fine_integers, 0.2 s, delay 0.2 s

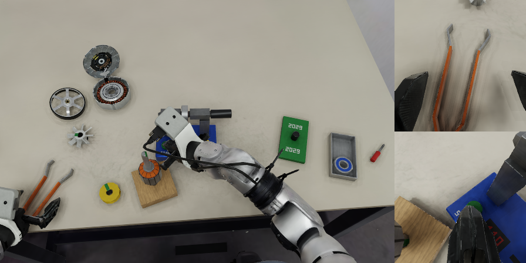R 394 16 55, 63 49 -59, 61 -79 -1, 0. L 348 308 36, 75 -37 -54, -45 -89 0, 82. Camera 60 31 687, 48 -12 -87, -25 -97 0
39401,1616,5458,-24342,-8150,-12206,0,34768,30762,3650,25125,-5960,13713,8197

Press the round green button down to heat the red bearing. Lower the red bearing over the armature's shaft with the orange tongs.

39972,1259,5605,-24420,-8089,-12445,0,34780,30757,3663,25150,-5949,13704,8162
